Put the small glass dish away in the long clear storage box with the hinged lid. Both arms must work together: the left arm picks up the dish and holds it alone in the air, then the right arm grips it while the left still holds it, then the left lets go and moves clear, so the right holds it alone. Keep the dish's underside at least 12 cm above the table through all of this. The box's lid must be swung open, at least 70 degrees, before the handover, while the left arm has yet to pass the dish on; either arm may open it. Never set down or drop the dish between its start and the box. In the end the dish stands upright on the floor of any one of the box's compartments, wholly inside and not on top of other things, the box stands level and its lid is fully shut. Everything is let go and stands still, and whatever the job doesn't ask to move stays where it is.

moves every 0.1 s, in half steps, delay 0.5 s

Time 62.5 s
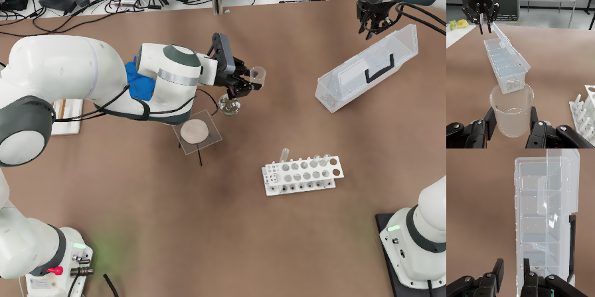C564 R614726463500600501557501418030e629619350 L524716409585550516519499402043e406621327

R534472445 L564500533
R534474448 L562500531
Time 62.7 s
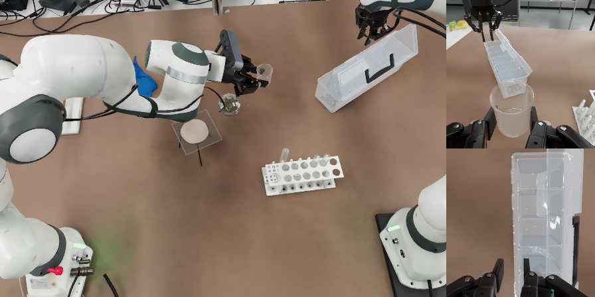C564 R615733462500600501556501417030e628619351 L530716412585550516519499402043e410625330

R522484466 L540500521
R517494473 L529498519
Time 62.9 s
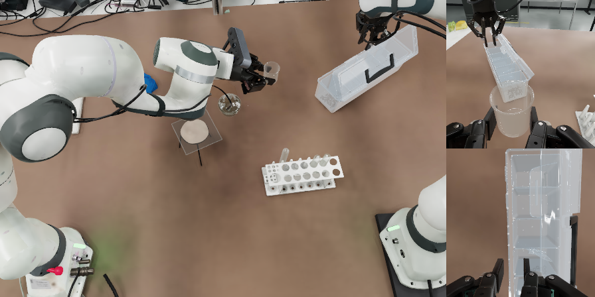C564 R617736459500600501556501417030e629619350 L535716414585550516519499402043e413628332

R517500473 L527498517
R520498470 L533498518
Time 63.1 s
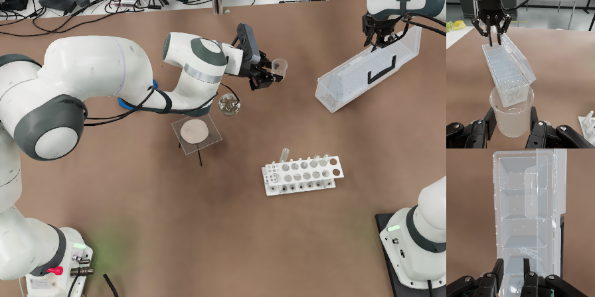C564 R620733454500600501556501417029e631616345 L541716416585550515518499402043e416632334

R515496477 L528502514
R510500483 L519498513
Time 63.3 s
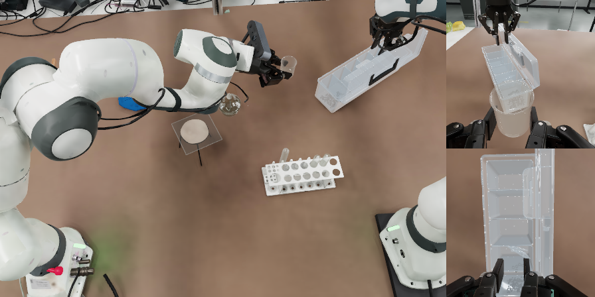C564 R624730449500600501556501417029e632613340 L548716419585550515518499402043e420636336

R508502487 L513498511
R509500489 L513500508
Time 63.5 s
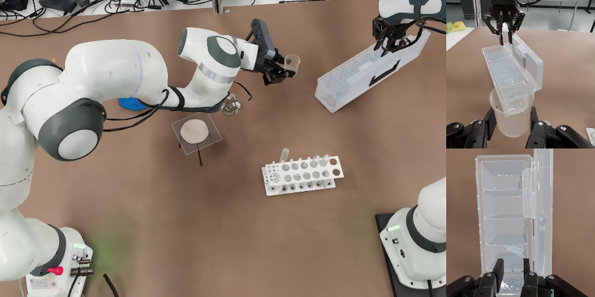C564 R625730446500600501556501417029e633612337 L550716420585550515518499402043e422638337

R509498489 L513500508
R509498489 L514498509
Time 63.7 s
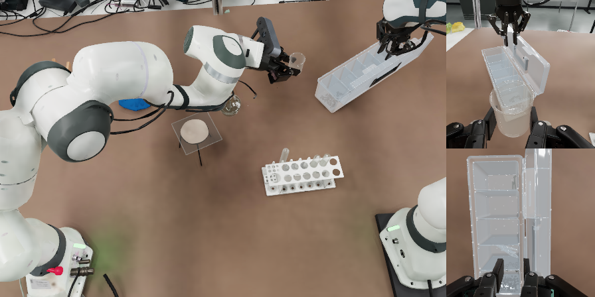C564 R627730443500600501556501417029e634611335 L554716422585551515518499402043e424641338

R509498489 L511498509
R505500494 L508500507
